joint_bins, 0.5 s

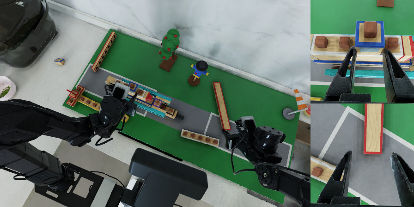R joints 11 95 -37 -23 7 -15, 366 -237 80, 53 27 -80, 46 -89 1, 52. L joints -42 90 -26 -49 41 -7, 347 181 162, 86 -2 -51, -4 -100 -4, 31. Camera 179 19 740, 27 10 -96, 35 -94 0

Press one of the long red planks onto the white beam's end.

128 130 128 127 126 129 134 128 128 128 128 128 128 0
